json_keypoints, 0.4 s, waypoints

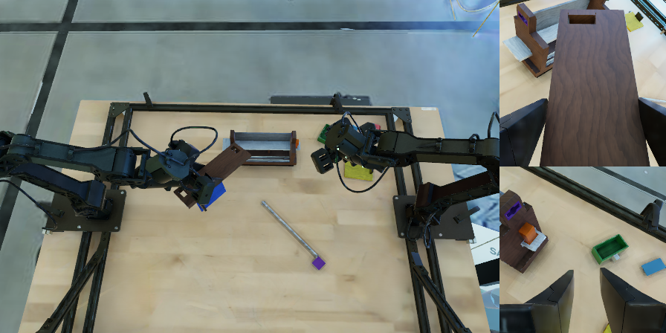R 176 -209 131, 61 26 -75, 50 -86 11, 20. L 52 131 176, 32 -68 -66, -67 -66 34, 70. Camera -311 15 1023, 42 1 -91, 2 -100 0
{"right": {"points": [103.5, -239.4, 221.0, 166.3, -191.4, 128.5, 186.4, -226.1, 133.0]}, "left": {"points": [13.0, 211.8, 255.8, 21.4, 101.2, 191.5, 81.9, 160.2, 160.9]}}

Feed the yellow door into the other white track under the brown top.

{"right": {"points": [147.7, -316.1, 197.7, 167.8, -295.5, 79.3, 174.0, -336.6, 80.5]}, "left": {"points": [13.0, 211.7, 256.0, 26.0, 105.5, 189.5, 77.3, 155.5, 163.4]}}
